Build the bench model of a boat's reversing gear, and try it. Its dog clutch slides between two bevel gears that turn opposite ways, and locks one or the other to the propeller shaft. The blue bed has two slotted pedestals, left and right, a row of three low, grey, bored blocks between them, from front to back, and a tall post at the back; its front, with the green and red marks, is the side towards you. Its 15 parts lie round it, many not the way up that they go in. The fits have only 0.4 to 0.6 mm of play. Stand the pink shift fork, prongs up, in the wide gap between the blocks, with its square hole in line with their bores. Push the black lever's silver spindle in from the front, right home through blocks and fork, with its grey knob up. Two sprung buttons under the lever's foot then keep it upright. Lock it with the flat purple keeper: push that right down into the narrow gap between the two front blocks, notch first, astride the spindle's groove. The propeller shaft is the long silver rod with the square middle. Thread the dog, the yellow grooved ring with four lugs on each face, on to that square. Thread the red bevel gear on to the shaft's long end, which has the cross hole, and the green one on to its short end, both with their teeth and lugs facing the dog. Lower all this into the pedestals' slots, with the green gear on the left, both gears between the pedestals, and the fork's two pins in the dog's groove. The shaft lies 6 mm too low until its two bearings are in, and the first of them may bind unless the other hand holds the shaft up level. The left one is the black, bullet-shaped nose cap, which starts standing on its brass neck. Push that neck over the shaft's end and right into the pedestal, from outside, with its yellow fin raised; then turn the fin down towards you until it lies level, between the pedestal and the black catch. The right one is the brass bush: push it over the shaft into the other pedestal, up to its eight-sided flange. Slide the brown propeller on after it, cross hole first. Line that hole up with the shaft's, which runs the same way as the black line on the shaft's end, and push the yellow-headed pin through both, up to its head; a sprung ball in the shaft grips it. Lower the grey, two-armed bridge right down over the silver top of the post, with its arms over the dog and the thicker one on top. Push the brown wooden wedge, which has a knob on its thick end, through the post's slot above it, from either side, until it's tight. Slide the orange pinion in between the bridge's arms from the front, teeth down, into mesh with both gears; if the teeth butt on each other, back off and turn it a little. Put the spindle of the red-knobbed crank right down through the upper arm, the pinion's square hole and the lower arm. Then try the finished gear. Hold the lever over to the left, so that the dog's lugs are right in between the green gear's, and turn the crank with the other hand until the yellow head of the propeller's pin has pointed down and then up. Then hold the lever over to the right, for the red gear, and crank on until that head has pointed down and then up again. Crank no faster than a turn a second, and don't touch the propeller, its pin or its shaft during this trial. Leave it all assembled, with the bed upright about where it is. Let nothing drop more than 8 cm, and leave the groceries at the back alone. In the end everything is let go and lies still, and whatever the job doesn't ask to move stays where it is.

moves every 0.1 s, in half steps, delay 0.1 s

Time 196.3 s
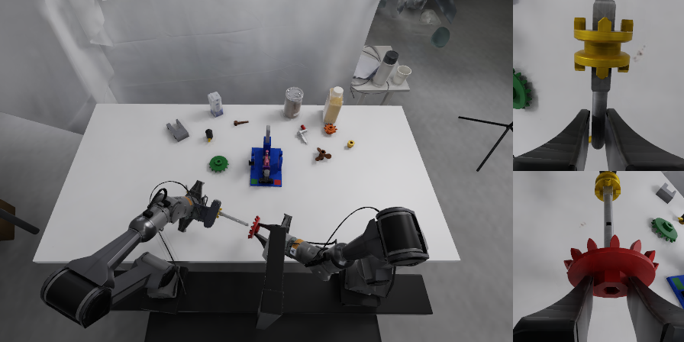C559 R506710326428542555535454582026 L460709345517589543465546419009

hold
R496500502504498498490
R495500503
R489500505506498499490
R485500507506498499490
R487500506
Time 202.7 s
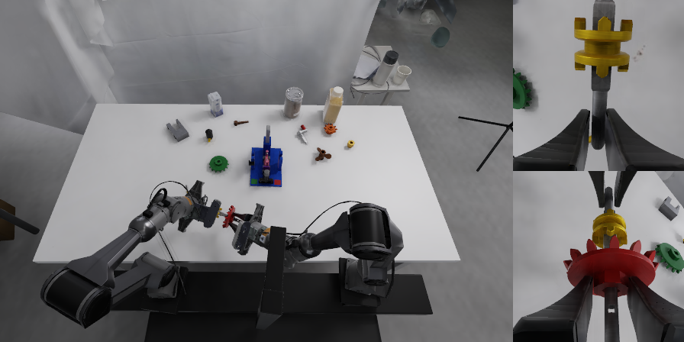C559 R486710335429542557534450580027 L459709345517589543464546419009

R478496504
R479496503
R478496504
R478496504
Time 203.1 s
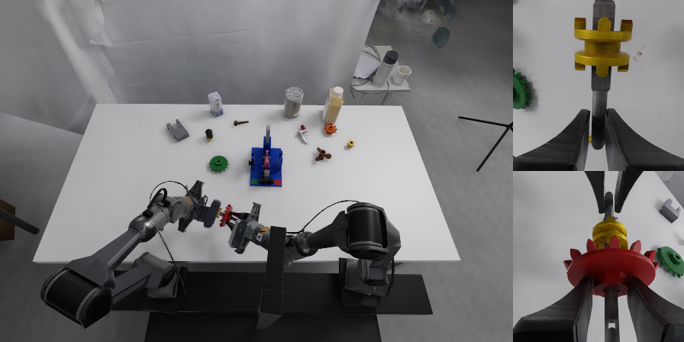C559 R483710336429542557534450580027 L459709345517589543464546419009

R478494504
R478490504501496502500
R481486502503496503500
R483480501505496506500
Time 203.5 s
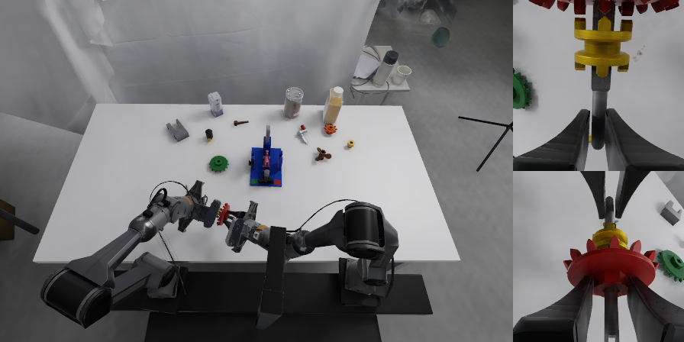C559 R481710337429542556534450580027 L459709345517589543465546419009

R481474502506498508500
R480470505507498510500
R479468503507498510500
R478462504508498512500
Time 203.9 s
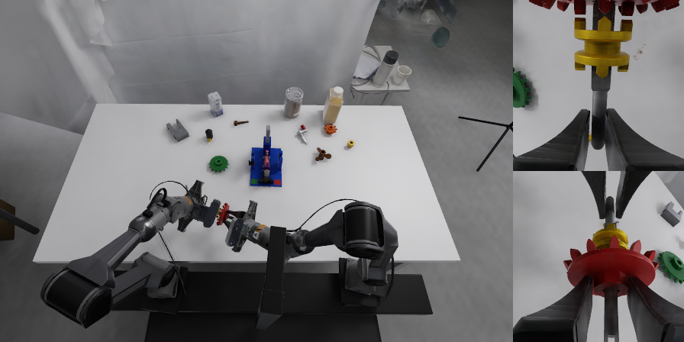C559 R481710337429542556533450580027 L459709345517589543465546419009

R476456505509498514500
R473452504509498516500
R473452504509498516500
R471448504509498516500
R471444504510498517500
R471444504510498517500
R471444504510498517500
R473450504509498516500
R478456504509498514500
R500500500500500500500
hold
R498496501
R498496501
R498496501501500502514
R498496501501500502508
R498496501
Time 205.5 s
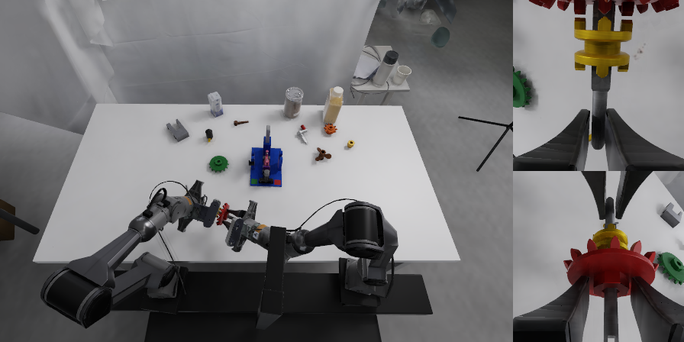C559 R481710337428542556533450580035 L459709345517589543465546419009

hold
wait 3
R509490491
R520482482
R537478470497500499500
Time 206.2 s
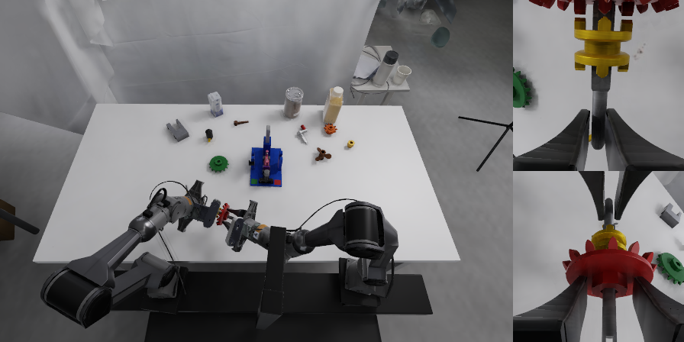C559 R481708337428540556534450579035 L459709345517589543464546419009

R550484461492500497500
R554494475479504497500 L505506515505502502492
R548500489464506499500 L516512530510504502492
R539504498457506498500 L536516549517510499492
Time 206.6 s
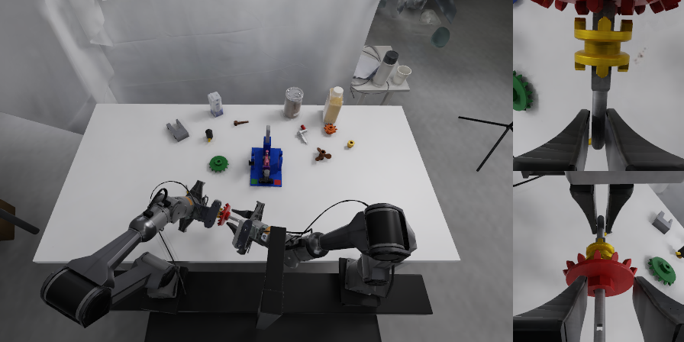C559 R486701333426540555537456582035 L461709346518588544463547420009

R537508503453506498500 L550518561522514496492
R530514499461504496500 L547512555522512494492
R531512501459504497500 L552508555524514491492
R535506504457504498500 L556502560529516487492
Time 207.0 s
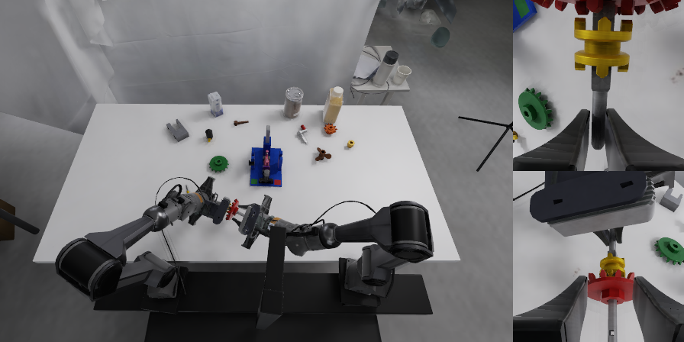C559 R490699335428548550541472587035 L468713354522584549459554426009

R529506500463502497500 L546500547524514489492
R535510504462504493488 L549496548526514484492
R544512510456506491488 L553494553528516480492
R558516520451510490494 L557490557531520477492
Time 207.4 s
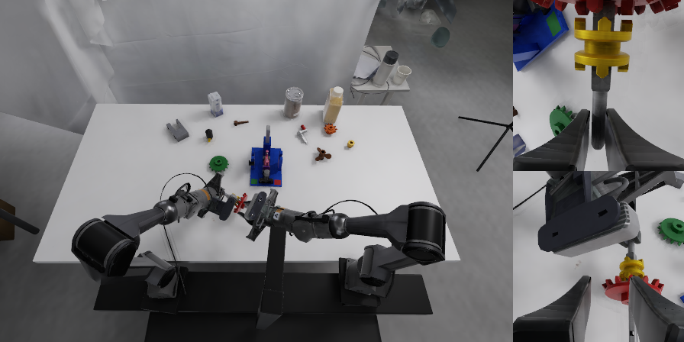C559 R495697338429556543545489589027 L476714362532576557457565437009

R565520521447512489500 L558486555532522474492
R568528519448512487500 L551484549528522470492
R563530513449512486500 L545482541525522469492
R547526501461508487500 L533480529519516474492
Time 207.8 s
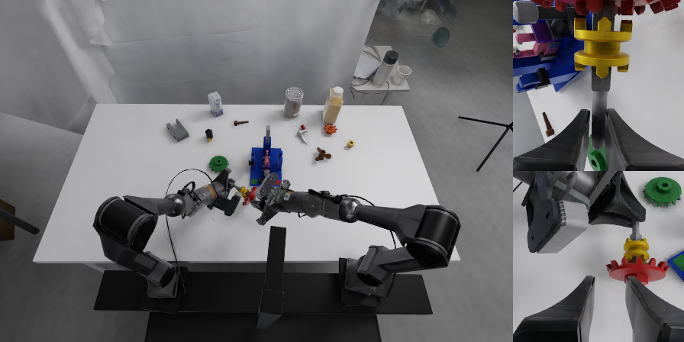C559 R506699346437570533555510583024 L485715371549560563460580455009

R541526494468504488500 L524482518512512479492
R539528493470504487500 L514484511508508483492
R536528492471504489500 L510486508505508487492
R531528490473502490500 L510488508504506489492
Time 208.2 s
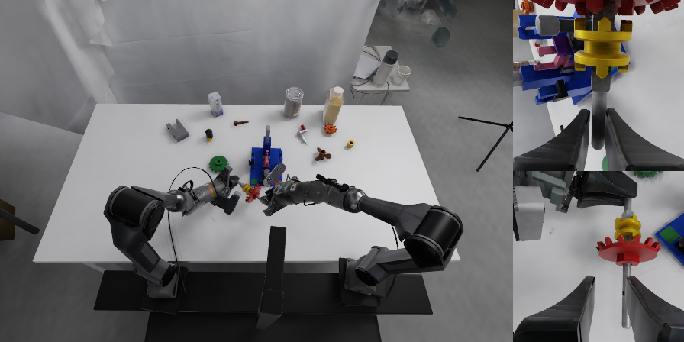C559 R512699348441575528559517579024 L487714372557554562464584460009

R527528487476500491500 L508488507504506489492
R518526483479498492500 L506486508504504489492
R514524483481498493500 L507484510505502491492
R516524482481498493500 L506484508504500494492
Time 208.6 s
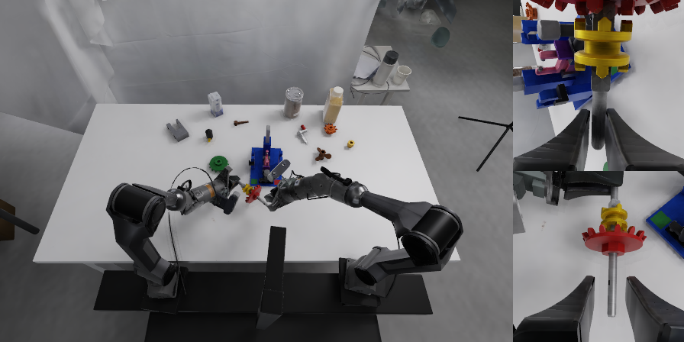C559 R515701350443579525562521576024 L488714372560552561465585462009

R518526483479500492500 L506484508504500494492
R518526483479500492500 L505486506504500494492
R514524483481500493500 L503488505
R509520481484498494500 L502494504
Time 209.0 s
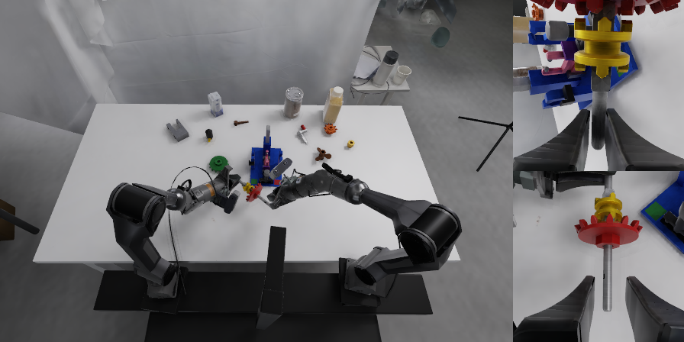C559 R518702351446581522564523574024 L489713373561550562467587463009

R505520478485496496500
R505518478488496497500
R503518477488496497500
R503518477488496497500
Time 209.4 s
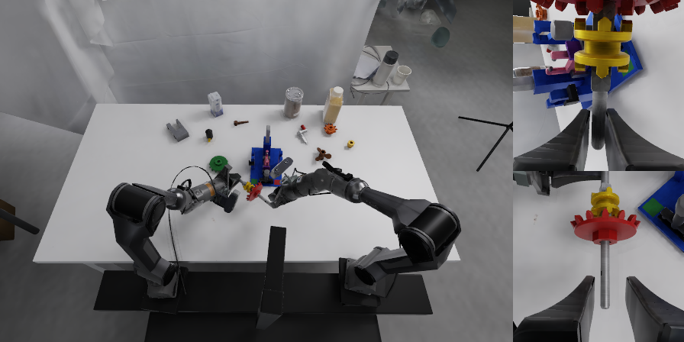C559 R518702351446582521564523573024 L489712373561549562467587463009

R502516479490496498500
R502510486493498499500
R502506490
R502506495
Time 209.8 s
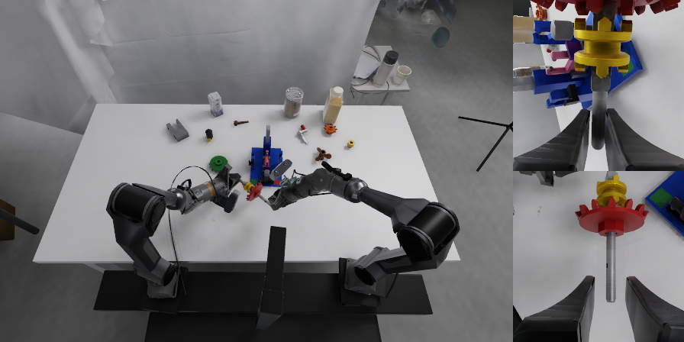C559 R518703349447583517563526573024 L489712373561549562467587463009

R501504497
hold
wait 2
R491512500
R483522501503498501500
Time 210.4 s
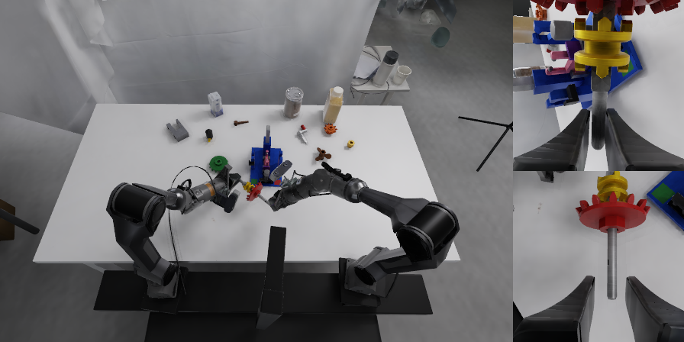C559 R518704348447583516563526573024 L489713373561549562467587463009

R478534506
R477534508504498500500
R481530511
R486518509
